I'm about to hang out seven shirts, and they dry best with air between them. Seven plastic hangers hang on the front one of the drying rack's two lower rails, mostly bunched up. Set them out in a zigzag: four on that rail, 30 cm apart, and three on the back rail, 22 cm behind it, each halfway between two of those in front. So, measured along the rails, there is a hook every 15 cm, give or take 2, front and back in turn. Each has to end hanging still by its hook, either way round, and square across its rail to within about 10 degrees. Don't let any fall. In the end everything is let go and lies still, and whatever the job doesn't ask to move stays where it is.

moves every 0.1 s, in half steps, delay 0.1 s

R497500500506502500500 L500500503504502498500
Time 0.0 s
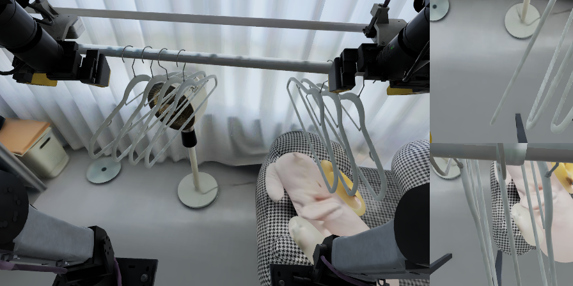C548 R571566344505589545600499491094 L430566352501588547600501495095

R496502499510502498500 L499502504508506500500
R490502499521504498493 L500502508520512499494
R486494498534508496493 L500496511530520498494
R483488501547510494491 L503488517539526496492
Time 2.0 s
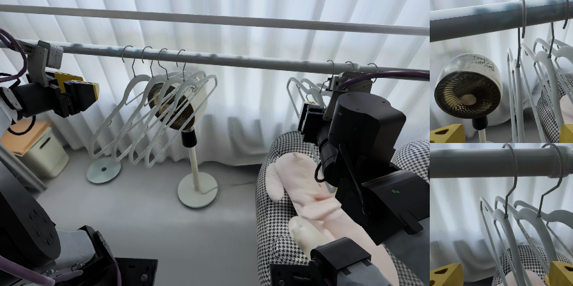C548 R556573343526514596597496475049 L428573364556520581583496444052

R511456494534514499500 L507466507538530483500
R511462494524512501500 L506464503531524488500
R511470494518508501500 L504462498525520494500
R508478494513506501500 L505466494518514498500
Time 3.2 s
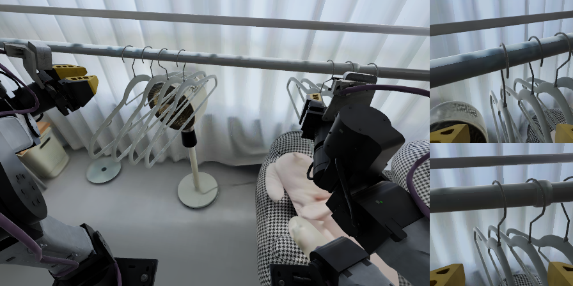C548 R557569342531501595595499469049 L430568366568499574574500432049

R500492497 L497504497
R501494499 L497504497
R503494497 L497504497
R503494497 L497502497
R501494499
R503494497
R503494497
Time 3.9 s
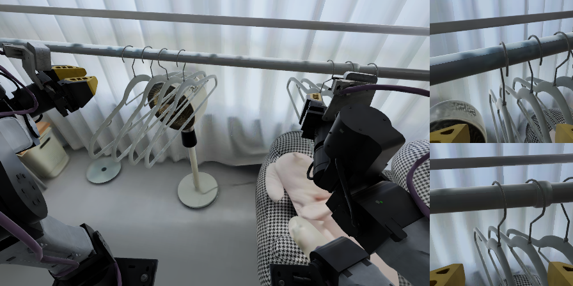C548 R557569342531500595595499469049 L430568366568499573573499432049

R501494499
R501494499
R501494499
R500494497
R500494497
R503494497
R503496497
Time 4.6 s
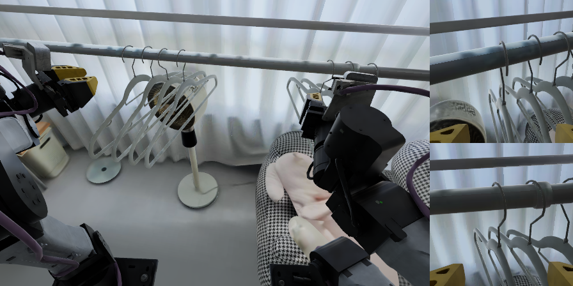C548 R557568342531500595595499469049 L430569366568499573573499432049

R503496497
R501496499
R504502496494500503500 L499506499496498504500
R507508493487496505500 L500514497490496510500
R508520488473490508495 L501520493481492520494
R511524486466484512495 L502520489477490530494
R507532484458480515494 L505532483469488534494
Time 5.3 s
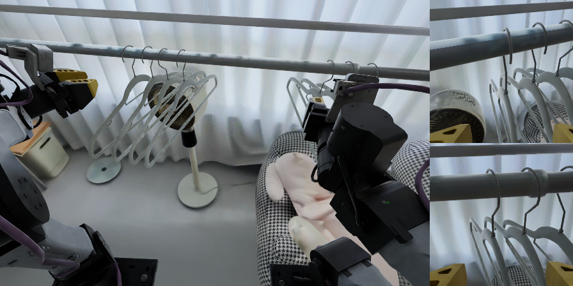C548 R559570341530509595595498470044 L429570366566507575575499434044

R499548483452474516500 L509554476459488535500
R491556480447470516500 L513564471454488534500
R487560482445468514500 L513562468453490535500
R482560481444468513495 L515556470454492534495
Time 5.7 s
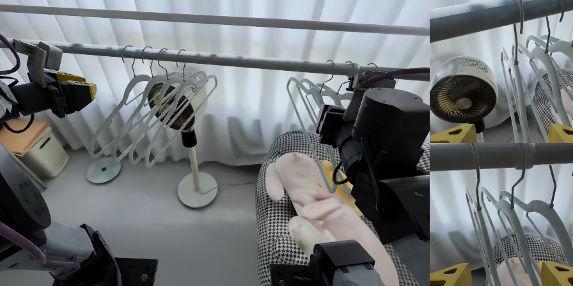C548 R563575339525528593597498475041 L428575365558528576580498440041

R481558479444466513495 L510546471456492535495
R482552478447466510495 L508542474456492535494
R484546476451468509500 L506538476460490534500
R481532479463472507500 L502526480470494526500
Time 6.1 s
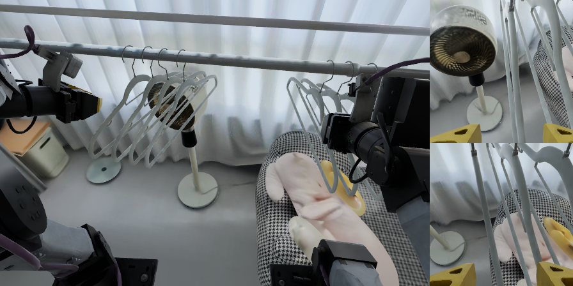C548 R565583337514554583599498485035 L429583362549552570583497444034

R481524479470474505500 L501522482474494522500
R484516482476478505500 L498512484478494521500
R490512485477480504500 L502510489479496519500
R491512486479482502500 L502508489481496518500
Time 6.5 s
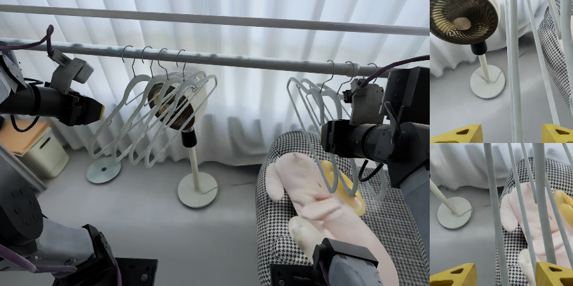C548 R564588335504568573600499495034 L429588359540567562585498447034

R491506489484486502500 L503504491486496512500
R491504489486486500500 L503506491485496510500
R494502489484488502500 L503506491485496510500
R495500490486490500500 L503502494486498509500
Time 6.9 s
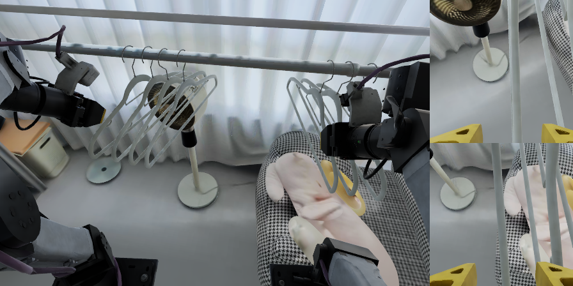C548 R564591334501574567600499500034 L429590358535573558586499449034

R494498492490492502500 L504498496490498507500
R493494493496494502500 L503494497496500504500
R493492493 L506492497
R494488495 L506490500
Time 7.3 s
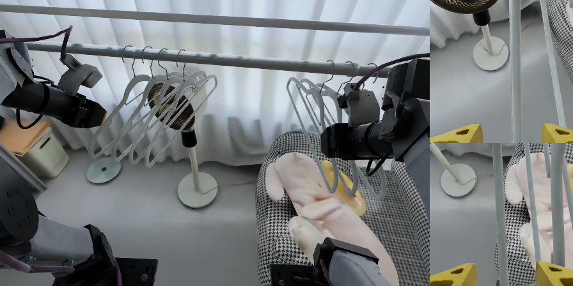C548 R564593334500578562600499502034 L428591357532577555587499450034

R494488497 L506490500
R494488497 L506490500
R494486497 L507490498
R494488497 L506488500
R494488497 L507490498
R494488497 L507490498
R494486497 L506488500
R494488497 L506490500
R496488499 L506488500
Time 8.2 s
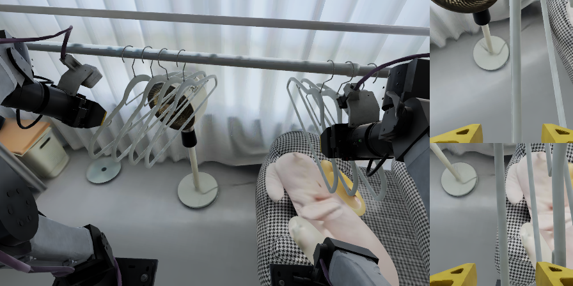C548 R564593334499578562600499502034 L428591357532577555587499451034

R496490499 L506488500
R497490497 L506488500
R497490497 L506488500
R497490497 L506488500
R496490499 L506490500
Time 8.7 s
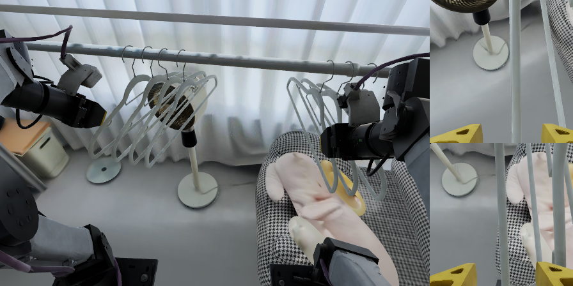C548 R564592334499578562600499503034 L428591357532577555587499450034

R496490499 L506494500
R496492499 L504496498
R497494497
R497494497
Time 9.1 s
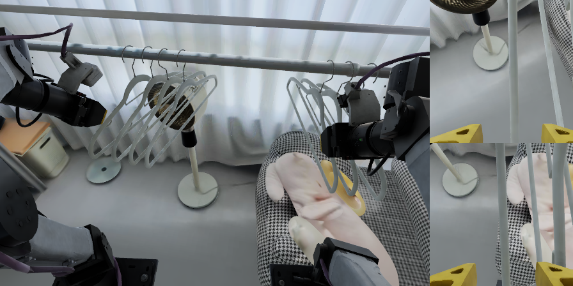C548 R564592334498578562600500503034 L429590357532577555586499450034

R496494499
R497494500 L501496501
R497494500
R497494500
R499494499
R497494500
R496498504501500501493 L503504503500498500500
R496502507501500501493 L507508507
R495512514501500501495 L510520512500496500500
R495522523 L510530518
R497532527 L509542520
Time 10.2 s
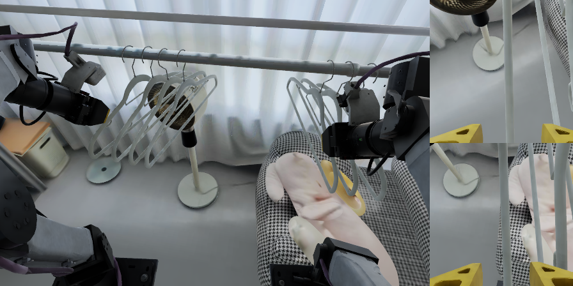C548 R563592335498577563600499504027 L431591359532577555586500450034

R499542527 L508546521
R504544528 L505546524
R505542530501506499500 L505548524
R505532527501506499500 L502540521
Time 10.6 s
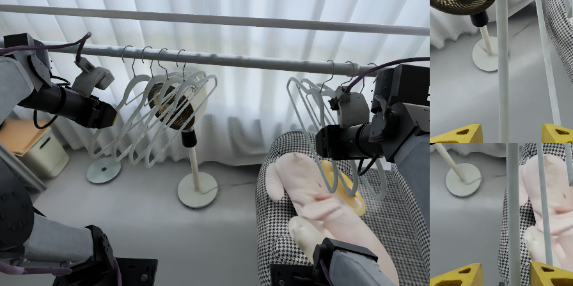C548 R563598338496579562600501505027 L433596361532578555587499450034

R505524521503506497500 L500532514
R506514514503506497491 L498522511500496500482
R506514508501506499491 L497520506500496500482
R507512504500504500483 L499520501497498500474
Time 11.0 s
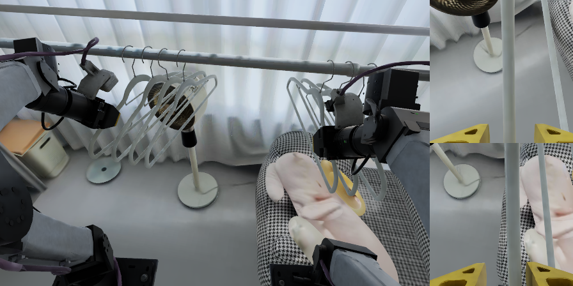C548 R563599340497578563600500504021 L433598363531577556587500451021

R509514503500504500487 L499522499497498500483
R507514501497504500489 L499520499497498500494
R504514501497504500495 L499518499497498500494
R501508501497502500495 L497510497496498499494
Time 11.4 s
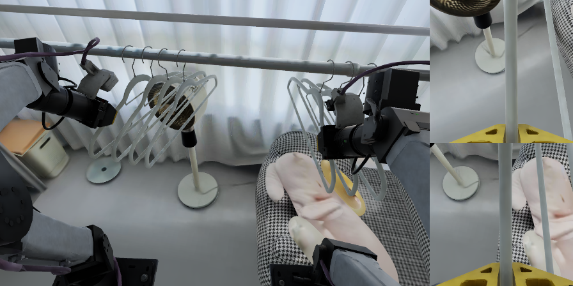C548 R563599340498577564600500504006 L433598364531577556587501451006

R501500501497502500495 L496500499
R499490501 L493490499
R497478503 L490478499
R490472502500506500495 L479478502499492499494
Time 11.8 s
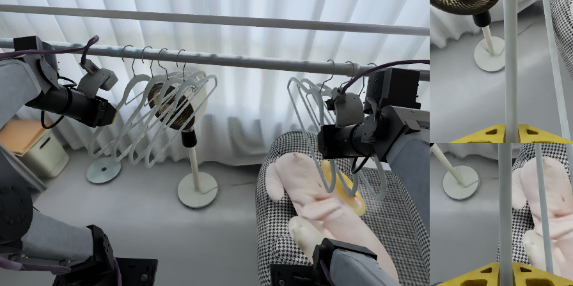C548 R563599340498578563600500504005 L433597363531578555587500451006

R485470505500510500495 L468482502500484500494
R465480505500520500495 L439494503499472499494
R452488507500530500495 L417500507499462499494
R466494507500530500495 L428498509501468499494
